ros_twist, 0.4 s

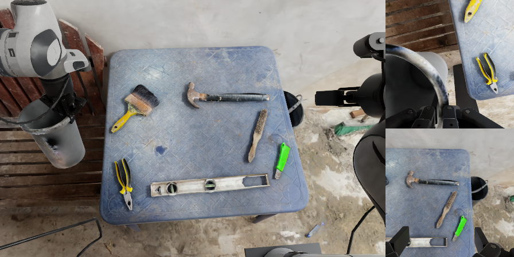R 350 -359 529, 49 -1 -87, 0 -100 1, 88. L 481 304 245, -32 6 -94, -24 -97 2, 9. Camera 78 -11 1005, 42 -7 -91, -7 -100 5

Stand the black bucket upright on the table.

right_twist: {linear: {x: 0.000, y: 0.000, z: 0.000}, angular: {x: 0.00, y: 0.00, z: 0.00}}
right_gripper: {position: 0.088}
left_twist: {linear: {x: -0.012, y: -0.120, z: 0.000}, angular: {x: -0.04, y: -0.07, z: -0.24}}
left_gripper: {position: 0.000}
